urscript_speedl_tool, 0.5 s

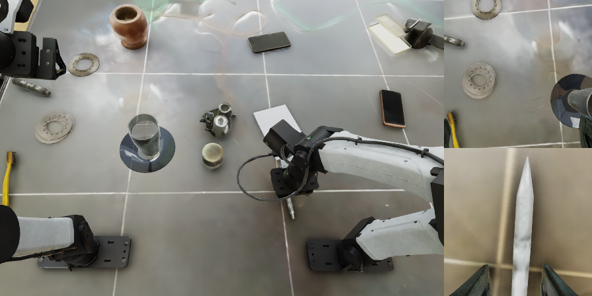R 199 707 239, 0 100 -2, 98 0 17, 39. L -329 408 370, -1 87 49, 100 2 -2, 98. Camera 720, 4 89 46, 100 -4 0

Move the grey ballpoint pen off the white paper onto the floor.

speedl(in_tool([0.000, 0.002, 0.000, 0.00, 0.00, 0.00]), a=5) # right
rq_move(151) # right
speedl(in_tool([0.000, 0.000, 0.000, 0.00, 0.00, 0.00]), a=5) # left
rq_move(0) # left
